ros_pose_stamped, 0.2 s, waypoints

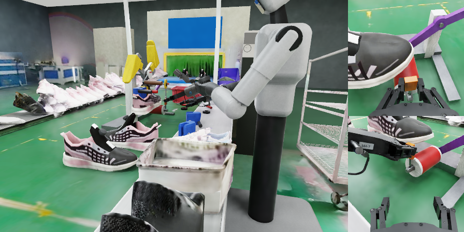R 461 -181 51, 73 64 -22, 66 -75 0, 71. L 548 -99 86, 89 -19 -41, -21 -98 0, 20. Camera 146 1144 328, 27 -93 -25, -96 -28 1
right_pose: {position: {x: 0.4609, y: -0.1810, z: 0.0514}, orientation: {x: -0.731, y: -0.277, z: -0.584, w: 0.219}}
right_gripper: {position: 0.0708}
left_pose: {position: {x: 0.5476, y: -0.0988, z: 0.0860}, orientation: {x: 0.834, y: -0.087, z: 0.542, w: 0.057}}
left_gripper: {position: 0.0203}

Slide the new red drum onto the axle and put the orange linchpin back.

right_pose: {position: {x: 0.4609, y: -0.1809, z: 0.0515}, orientation: {x: -0.731, y: -0.277, z: -0.584, w: 0.219}}
right_gripper: {position: 0.0724}
left_pose: {position: {x: 0.5465, y: -0.0992, z: 0.0768}, orientation: {x: 0.835, y: -0.087, z: 0.540, w: 0.057}}
left_gripper: {position: 0.0000}
